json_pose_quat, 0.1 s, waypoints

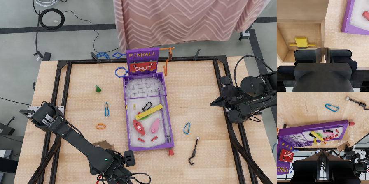R -7 -285 221, 0 72 -69, -100 1 1, 0. L -207 135 67, 13 -9 -99, 18 -98 11, 5. Camera -312 22 997, 43 1 -90, -2 -100 -2
{"right": {"position": [-0.007, -0.285, 0.221], "rotation": [0.276, -0.646, 0.655, 0.278], "gripper": 0.000}, "left": {"position": [-0.207, 0.135, 0.067], "rotation": [0.050, 0.992, 0.096, 0.059], "gripper": 0.005}}

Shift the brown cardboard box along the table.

{"right": {"position": [-0.006, -0.285, 0.221]}, "left": {"position": [-0.209, 0.141, 0.067], "rotation": [0.054, 0.992, 0.100, 0.059], "gripper": 0.000}}
